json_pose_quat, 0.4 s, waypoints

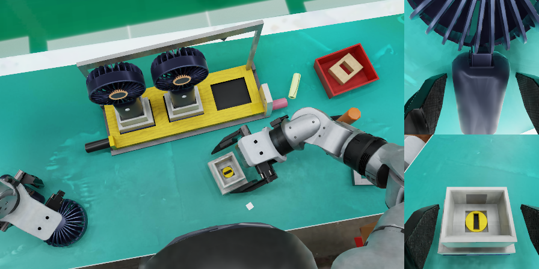R 197 -46 37, -21 84 -50, 97 25 1, 74. L 204 323 13, 6 9 -99, -76 65 2, 64. Camera 98 16 731, 24 -4 -97, -17 -99 0
{"right": {"position": [0.197, -0.046, 0.037], "rotation": [0.392, -0.526, -0.688, -0.310], "gripper": 0.074}, "left": {"position": [0.204, 0.323, 0.013], "rotation": [0.044, -0.417, 0.907, 0.028], "gripper": 0.064}}

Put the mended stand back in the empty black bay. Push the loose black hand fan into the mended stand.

{"right": {"position": [0.194, -0.045, 0.035], "rotation": [0.396, -0.528, -0.684, -0.311], "gripper": 0.075}, "left": {"position": [0.212, 0.318, 0.019], "rotation": [0.056, -0.410, 0.910, 0.012]}}
